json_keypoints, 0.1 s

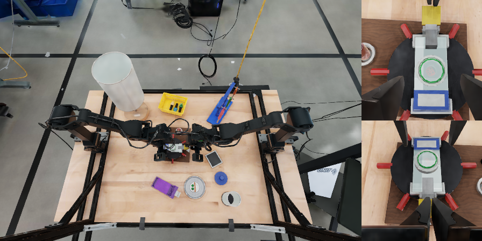R -9 -19 93, 1 64 -77, 100 -1 1, 0. L -8 73 84, 0 -53 -85, -100 -1 1, 54. Camera -253 6 932, 41 1 -91, 1 -100 -1
{"right": {"points": [-10.1, -96.5, 185.1, -18.6, -19.4, 93.0, 1.4, -19.6, 93.2]}, "left": {"points": [-7.3, 136.3, 186.4, -44.8, 72.9, 84.6, 29.6, 73.6, 83.9]}}

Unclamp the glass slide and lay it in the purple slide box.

{"right": {"points": [-10.4, -96.6, 184.7, -19.2, -19.4, 92.7, 0.8, -19.5, 92.9]}, "left": {"points": [-7.3, 136.5, 186.2, -45.2, 72.9, 84.6, 30.0, 73.6, 83.9]}}
